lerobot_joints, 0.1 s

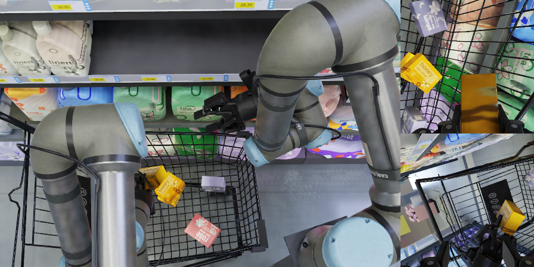R joints -81 -142 -133 35 149 54, 434 -143 -184, 13 88 -46, -40 -38 -83, 61. L joints -104 -172 -136 78 86 -108, 379 61 -377, 62 -20 -76, 78 12 61, 37. Camera 0 -11 920, 34 -10 -93, -31 -95 -2
{"right_j1.pos": -80.7, "right_j2.pos": -142.1, "right_j3.pos": -133.3, "right_j4.pos": 35.4, "right_j5.pos": 149.1, "right_j6.pos": 54.0, "right_grip.pos": 70, "left_j1.pos": -103.8, "left_j2.pos": -172.5, "left_j3.pos": -135.5, "left_j4.pos": 78.3, "left_j5.pos": 86.0, "left_j6.pos": -108.1, "left_grip.pos": 42}

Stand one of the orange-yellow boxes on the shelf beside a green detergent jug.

{"right_j1.pos": -77.3, "right_j2.pos": -148.9, "right_j3.pos": -129.5, "right_j4.pos": 44.1, "right_j5.pos": 149.0, "right_j6.pos": 61.7, "right_grip.pos": 70, "left_j1.pos": -103.0, "left_j2.pos": -175.2, "left_j3.pos": -131.7, "left_j4.pos": 94.3, "left_j5.pos": 79.2, "left_j6.pos": -110.2, "left_grip.pos": 0}
